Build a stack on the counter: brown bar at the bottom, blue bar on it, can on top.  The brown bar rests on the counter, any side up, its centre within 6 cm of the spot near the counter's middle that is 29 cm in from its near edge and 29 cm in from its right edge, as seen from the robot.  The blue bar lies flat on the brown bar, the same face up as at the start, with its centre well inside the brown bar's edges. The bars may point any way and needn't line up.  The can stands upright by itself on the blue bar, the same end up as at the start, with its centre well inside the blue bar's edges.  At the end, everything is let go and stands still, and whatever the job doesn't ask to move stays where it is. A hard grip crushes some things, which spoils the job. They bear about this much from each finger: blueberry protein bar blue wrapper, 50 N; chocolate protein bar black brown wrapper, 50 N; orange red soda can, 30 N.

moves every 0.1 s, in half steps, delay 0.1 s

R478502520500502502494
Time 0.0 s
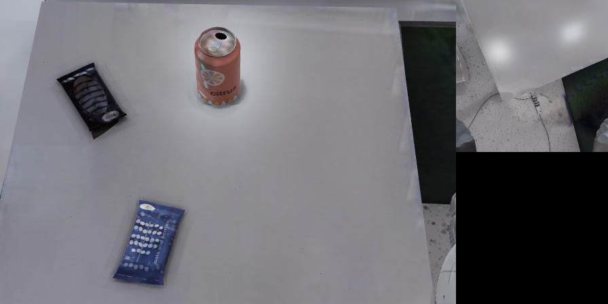C559 R552687322486592536465530411180e549652210

R458504542498504504494
R445506554498504504500
R465504534
R465506532498502502491
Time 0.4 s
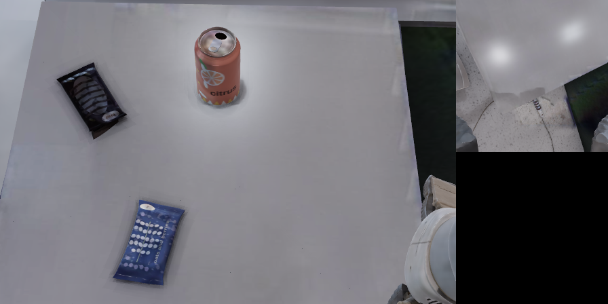C559 R545688329485592536462528412175e550653216

R458508544498506504491
R445512552499504506500
R465508534
R467510531498504504490
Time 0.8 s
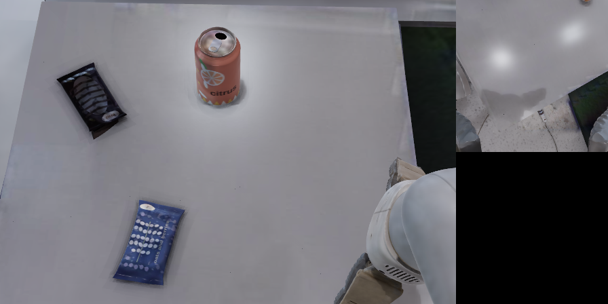C559 R537689337484592536458526413167e551653223

R458510544499508506490
R445516554499506506495
R465510534
R467510531498504504489
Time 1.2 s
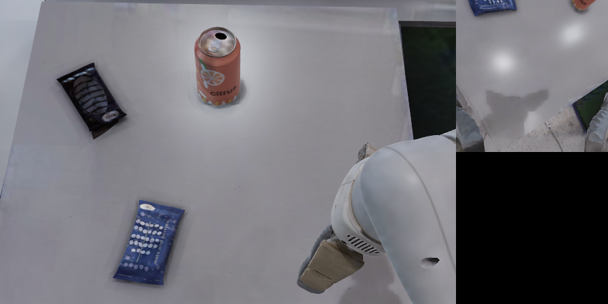C559 R529691345482592536452524415157e550654231

R458512542499508506489
R447520551499508508494
R467512533500504504500
R467512531500504504488
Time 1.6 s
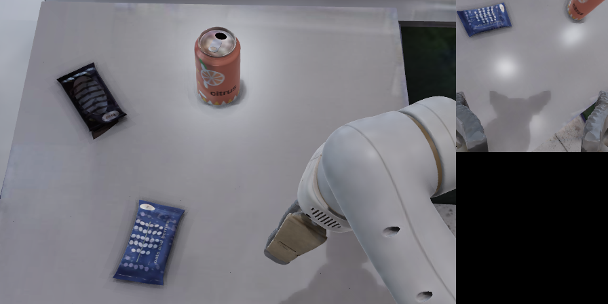C559 R521693353480591536447521418146e549655239

R456514542501510508488
R447522551499508508494
R467514531
R467514531499504506487e485500528
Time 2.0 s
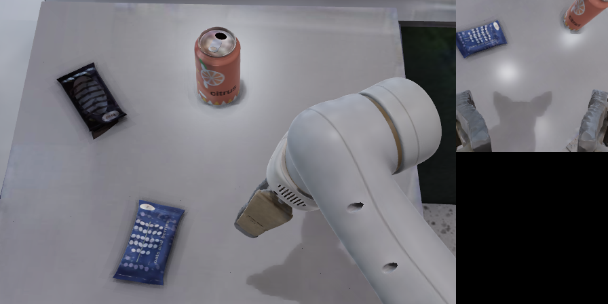C559 R512697361478590537442518421135e547657247

R458516544501510508487e481500536
R446522547501510508494
R469516529498506504500
R471514531498504504487
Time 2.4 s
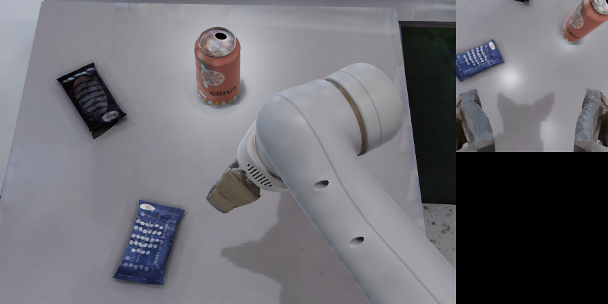C559 R504700369476589538436515425122e544657254

R460518542501508508487
R449526549501510508494
R469516529500506504500
R467514531500504504491
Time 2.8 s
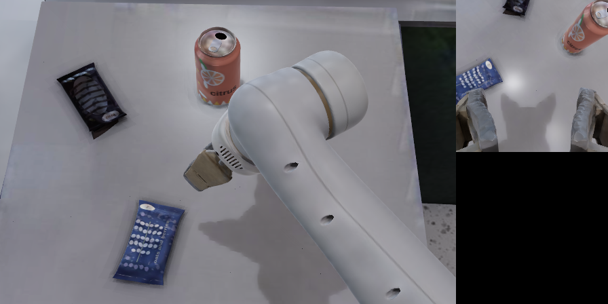C559 R497702376474588540431512429110e542659260

R460518544501508508491
R447528549501510508500
R471518531500506504500
R469516529500504504500
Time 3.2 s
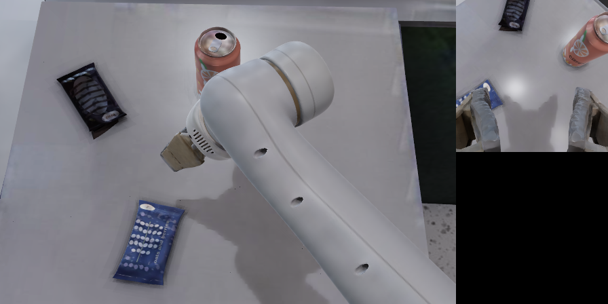C559 R489706384472586542427510433101e539661267

R460518542503508508500
R447528549501508508500
R471518529500504504500
R469518531500504504500
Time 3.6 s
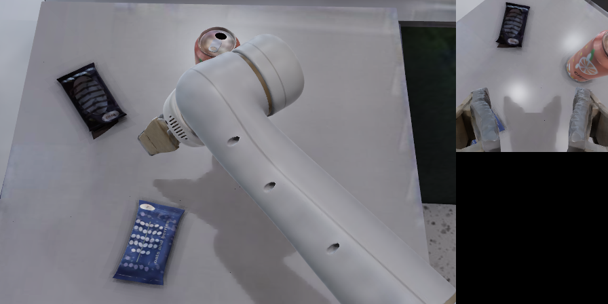C559 R482709391471585545423507437101e535663273

R460520542503508506500
R447530549503508506500
R469520529
R471520529500504504500
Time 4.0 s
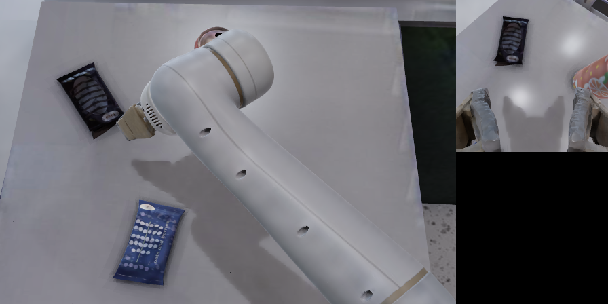C559 R473714399470583547420505441101e530666280

R462520542503506506500
R449530549503506506500
R467520529
R469520529500504502500
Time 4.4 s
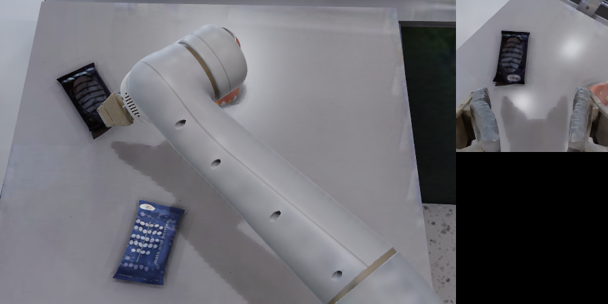C559 R466717406469581550417502444101e526669286

R462522542502506504500
R452530543500504504500
R469522529
R476518526
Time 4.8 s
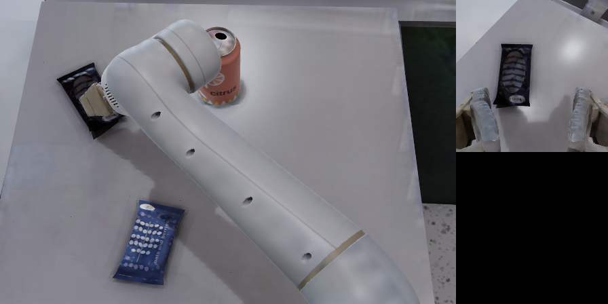C559 R459721413468580551415501447101e521673292

R478516526502502500500
R476518522500502502500
R480512518
R485510515
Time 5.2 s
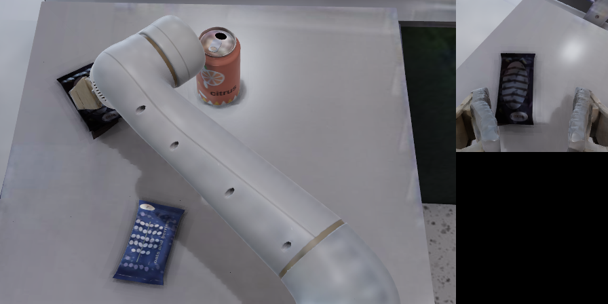C559 R455723419468579552415500448101e517676297

R487510511500502500500
R489510509
R491506509
R491506509
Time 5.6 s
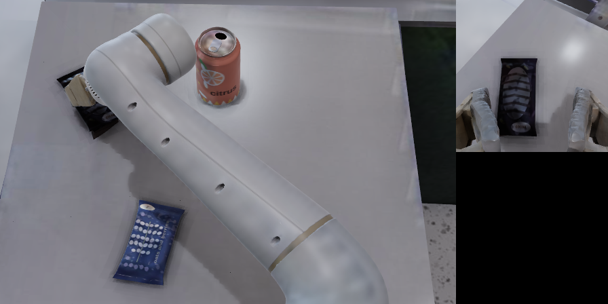C559 R453725420468579552415500448101e514677298

R493506509
R493506509
R495506507500502500500
R496504502
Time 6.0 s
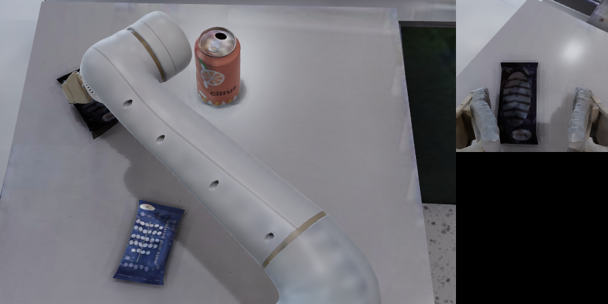C559 R451725422468579553414500449101e513678300

hold
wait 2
R496504498
R493504495
R491502493
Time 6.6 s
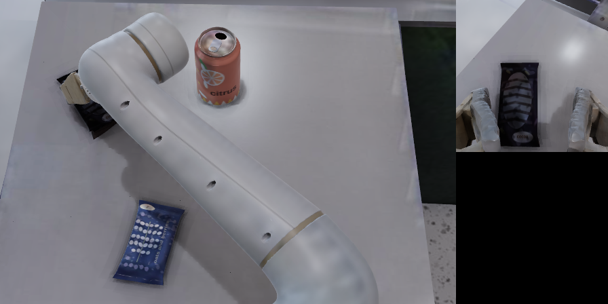C559 R451726422469579553414500449101e513678300

R489496491502498502500
R487498491
R491498491
R493498493500498500500
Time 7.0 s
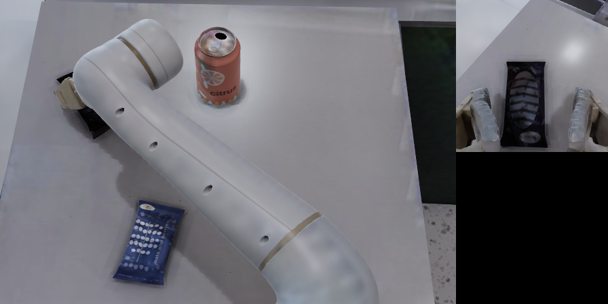C559 R449727420468579553414500448101e513677299

R489498493
R489500491
R487500491
R491498493
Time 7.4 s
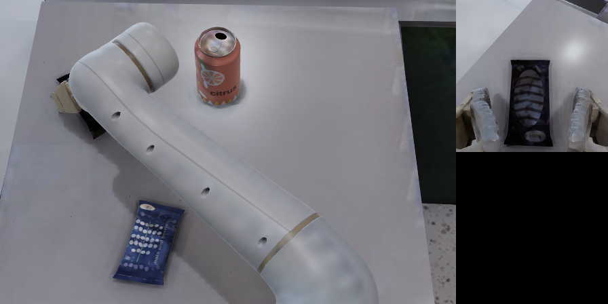C559 R447727419468579553415500448101e513677298

R494502497
R496506498
R498508498
R500506498
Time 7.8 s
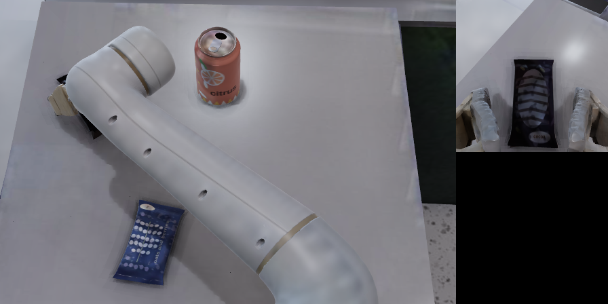C559 R446728418468579553415500448101e513677298

R502506500
R502508502
R502512500
R502510500
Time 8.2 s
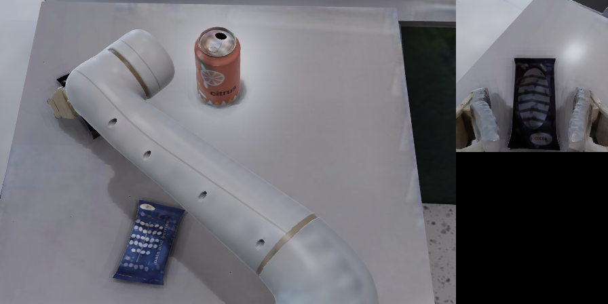C559 R446730418468579553415500447101e513677298

R502508500
R502510500
R502514500
R504510500
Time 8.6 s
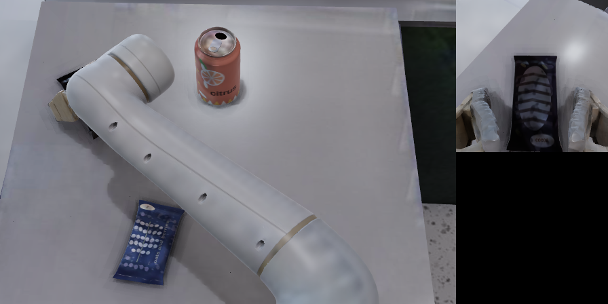C559 R446732418468579553415500447101e513677298

R502508500
R502510500
R502512500
R504510500
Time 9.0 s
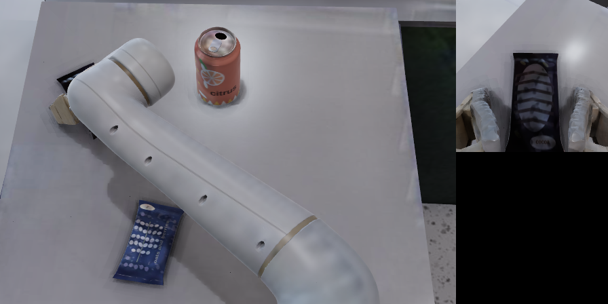C559 R446733418468578553415500447101e513677298

R500500500
hold
hold
hold
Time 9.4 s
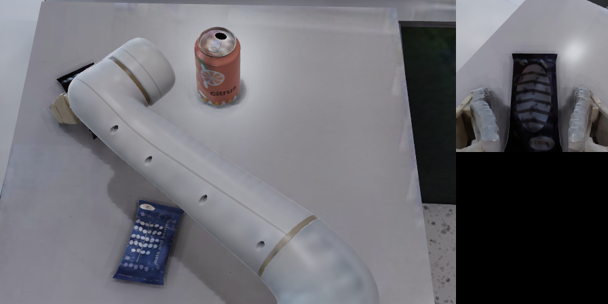C559 R446733419468578553415500448101e513677298

R500498500500500500493
R500496500502500500493
R500496500500500500460
R498496498500500500460
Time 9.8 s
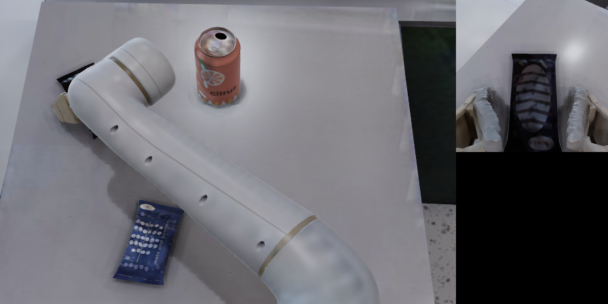C559 R446733419468578553415501448088e513677298

R498500500500500500460
R500500500500500500460
R500500500500500500460
R500500500500500500460
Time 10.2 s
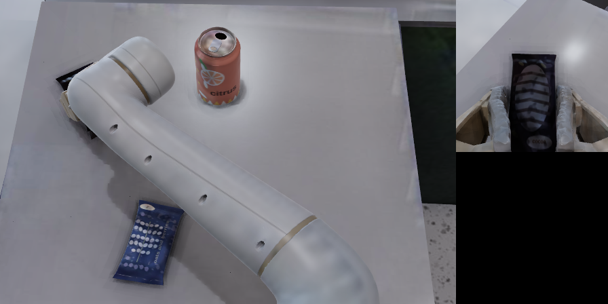C559 R446733419468578553415500448061e513677298

R500500500500500500460
R500478500
R500454500
R508446495
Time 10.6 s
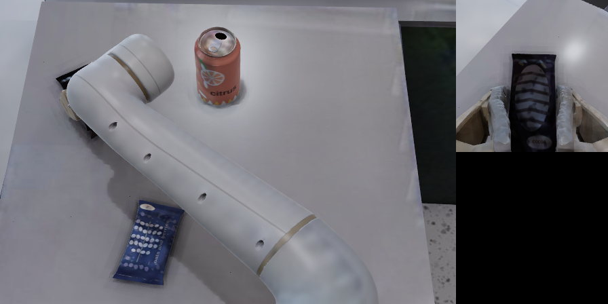C559 R446731418468579553415500448061e513677298

R519450486
R517468490
R510484497
R502496500
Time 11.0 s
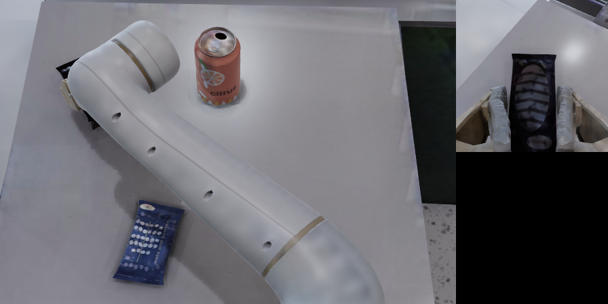C559 R448723417468578553415501448061e515674296

R502496500
R502496500
R502496500
R502496500
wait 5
R525500484500502500490
R549500465500506500490
R563494464502510500490
R561492462502510500490
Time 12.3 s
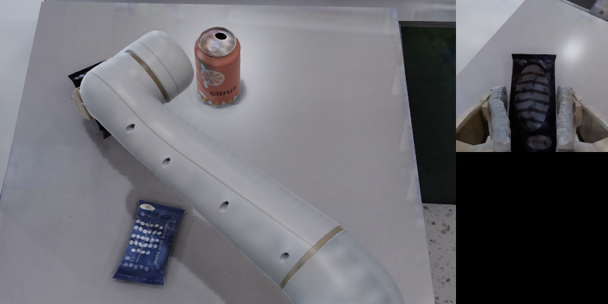C559 R454724412469579554413500450061e519671291

R558494460502510500490
R559494462502512500490
R558494460500512500490
R558496458500512500490
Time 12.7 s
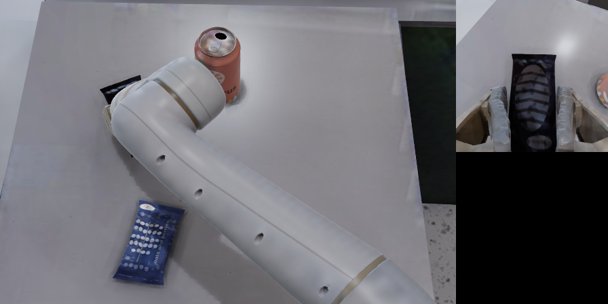C559 R466723404474578556410500457061e528666281

R559498462502512500490
R559502462502512500490
R558504460500512500490
R555504463500510500490
